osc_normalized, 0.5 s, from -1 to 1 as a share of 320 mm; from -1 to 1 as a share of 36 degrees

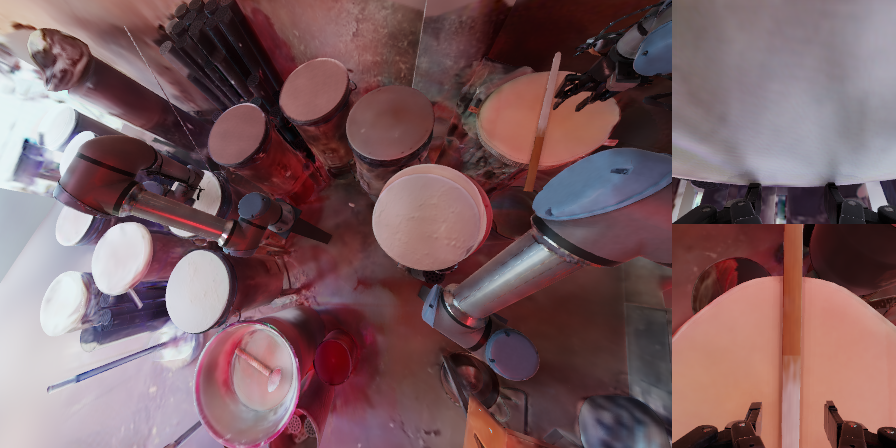R 765 -357 925, 0 0 -100, -18 98 0, 53. L -233 1146 828, -23 72 -65, -94 -33 -2, 53. Camera 46 -82 1595, 6 30 -95, 48 -84 -24

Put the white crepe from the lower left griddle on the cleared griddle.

[0.000, 0.000, 0.000, 0.000, 0.000, 0.000, -0.20, 0.012, -0.037, -0.001, 0.000, 0.000, 0.000, -0.20]
